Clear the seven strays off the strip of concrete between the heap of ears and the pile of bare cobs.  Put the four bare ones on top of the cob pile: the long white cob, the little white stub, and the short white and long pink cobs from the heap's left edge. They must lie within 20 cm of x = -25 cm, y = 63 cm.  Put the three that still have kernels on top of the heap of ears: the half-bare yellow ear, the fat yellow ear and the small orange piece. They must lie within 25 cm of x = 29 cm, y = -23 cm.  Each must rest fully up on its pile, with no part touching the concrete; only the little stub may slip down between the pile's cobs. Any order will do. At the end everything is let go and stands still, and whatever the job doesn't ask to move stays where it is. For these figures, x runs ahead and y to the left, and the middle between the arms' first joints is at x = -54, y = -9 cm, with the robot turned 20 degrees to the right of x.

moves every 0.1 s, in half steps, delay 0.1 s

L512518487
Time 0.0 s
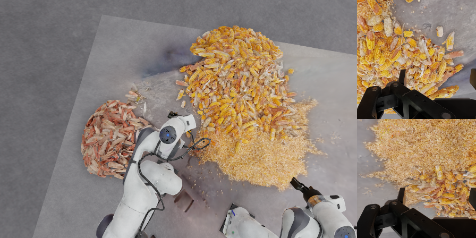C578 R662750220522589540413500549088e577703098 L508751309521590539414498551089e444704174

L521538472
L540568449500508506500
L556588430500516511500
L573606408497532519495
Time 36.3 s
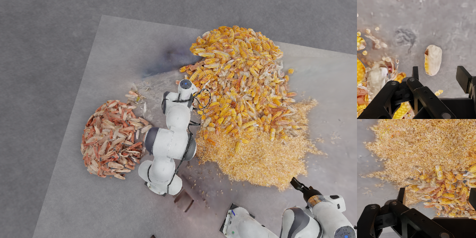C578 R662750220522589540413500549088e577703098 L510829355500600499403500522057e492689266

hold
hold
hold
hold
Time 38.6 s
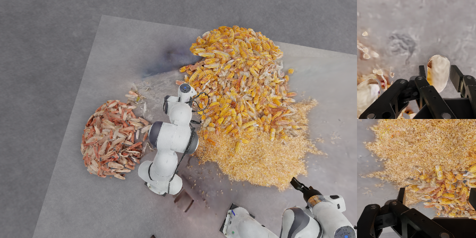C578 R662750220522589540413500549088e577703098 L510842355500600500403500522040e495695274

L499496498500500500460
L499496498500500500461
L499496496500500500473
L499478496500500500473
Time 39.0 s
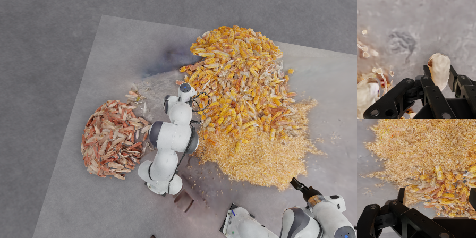C578 R662750220522589540413500549088e577703098 L510842356500600500403500522028e495695274

L499460496500500500473
L496426495
L490396491498498501490
L461366479498490501490
L435348466499482503490
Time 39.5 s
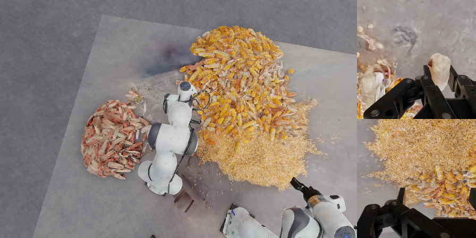C578 R662750220522589540413500549088e577703098 L511835357502600500402502522028e493692270

L388362448498474505490
L356384427499466507490
L333422412498460505490
L321452404500456504490
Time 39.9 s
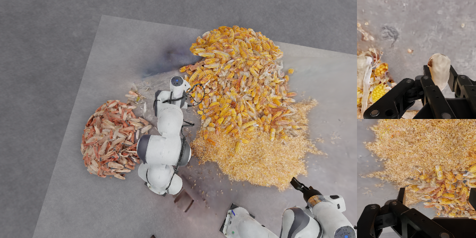C578 R662750220522589540413500549088e577703098 L496817355502600500400502509028e485684258

L318474403500452504490
L322486406500448504490
L328490410500446504490
L330490415501444504490
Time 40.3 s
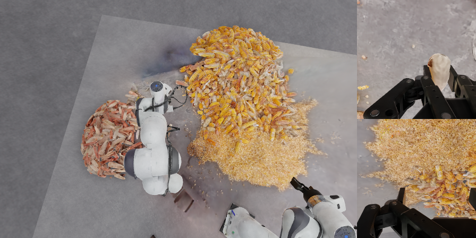C578 R662750220522589540413500549088e577703098 L468813344501600499401501485028e475680248

L332490419501444504490
L332490421501442504490
L333490423501442504490
L336490424501440504490
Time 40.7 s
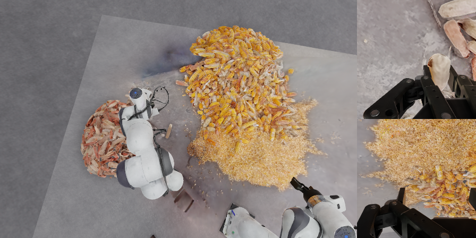C578 R662750220522589540413500549088e577703098 L441813333501600499410501457028e468679243

L336490426501440504490
L335490428501440504490
L333490434500442504490
L330492437500442504490
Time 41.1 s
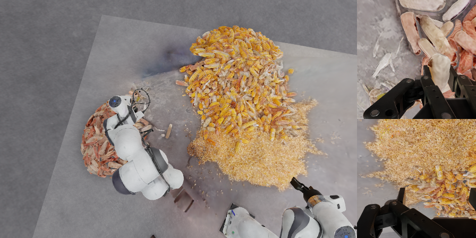C578 R662750220522589540413500549088e577703098 L415813322502600500426501433028e464679240

L330498441497444503490
L326504443496446501490
L324510444494450502490
L320512443492454501490
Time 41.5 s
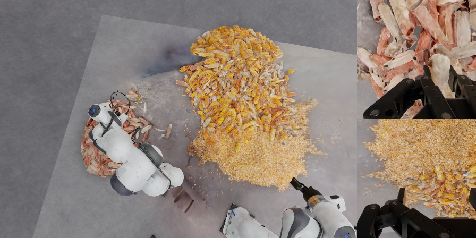C578 R662750220522589540413500549088e577703098 L390811312501600503448503415028e460680243

L329520446490460502490
L337524449490466502490
L363538460492474501490
L388550468491480499490
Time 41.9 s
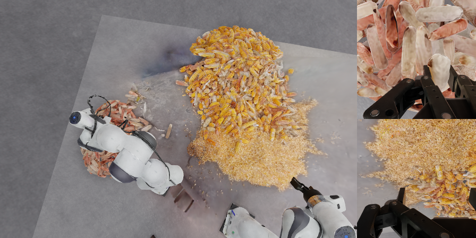C578 R662750220522589540413500549088e577703098 L365813304500600503467503406028e455685255

L429556484493488499490
L461558494493492499490
L483548500495496498490
L493534505
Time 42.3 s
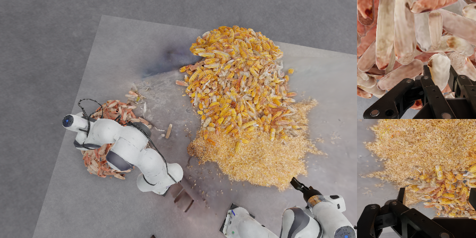C578 R662750220522589540413500549088e577703098 L354821300500600501474501403028e449692265

L493522503
L492516501
L491514499
L491512499
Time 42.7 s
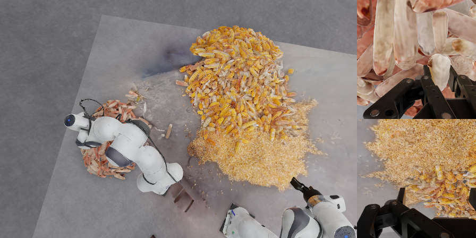C578 R662750220522589540413500549088e577703098 L355825301501600500474500403028e448694269

L491512499
L491512499
L491510499
L491510499
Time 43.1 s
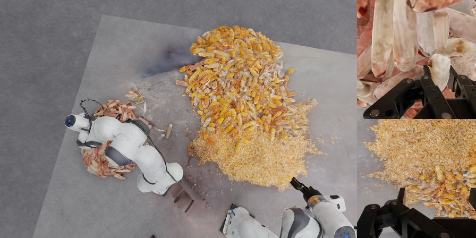C578 R662750220522589540413500549088e577703098 L355827301501600500474500403028e447695269

L491508499
L491504499
L491502499
L491500499
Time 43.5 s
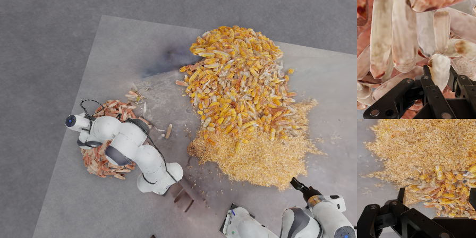C578 R662750220522589540413500549088e577703098 L354828301501600500474500403028e447695270

L491500499
L493500499
L496502500
hold
hold
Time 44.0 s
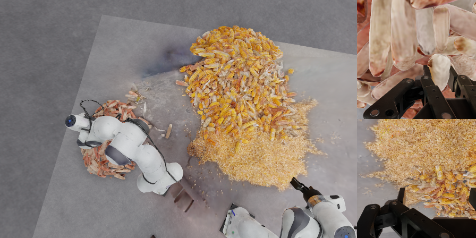C578 R662750220522589540413500549088e577703098 L353828301501600500474500403028e446696270

hold
hold
hold
L502498499500500500516
L502498499500500500516
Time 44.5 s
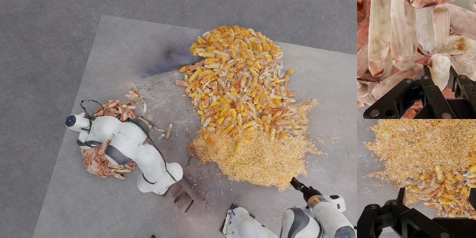C578 R662750220522589540413500549088e577703098 L353828301501600500474500403028e446696270

L502496499500500500516
L502494499500500500510
L502468499
L502444499
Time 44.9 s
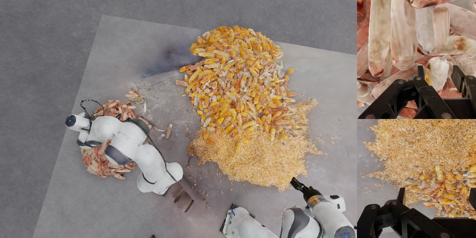C578 R662750220522589540413500549088e577703098 L353828301500600500474500403043e447696270

L538418519
L578400539
L633410567
L672428584
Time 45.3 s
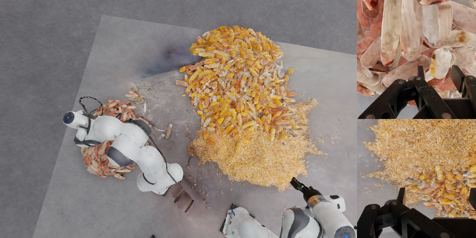C578 R662750220522589540413500549088e577703098 L354819305499600500474499403043e450693268

L695456587
L700476583
L694486579499498498505
L685490579500498500505
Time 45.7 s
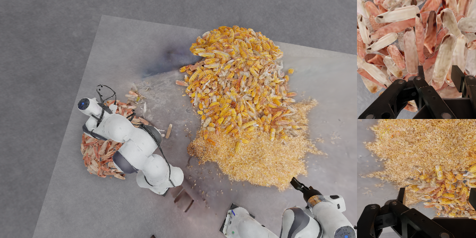C578 R662750220522589540413500549088e577703098 L380813322500600500475500403043e460686261

L679492581500498500506
L678490583
L674490583
L670488585
